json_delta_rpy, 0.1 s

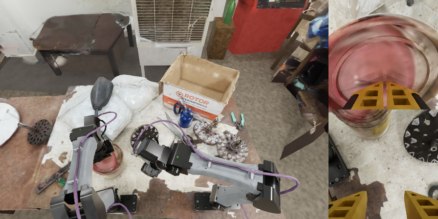R 128 70 193, 23 42 -88, 88 -48 0, 39. L 181 272 129, 2 0 -100, 48 -88 1, 0. Camera -83 20 899, 56 -2 -83, -2 -100 1

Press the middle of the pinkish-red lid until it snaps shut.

{"left": {"position": {"x": 0.2, "y": 0.3, "z": -3.4}}}
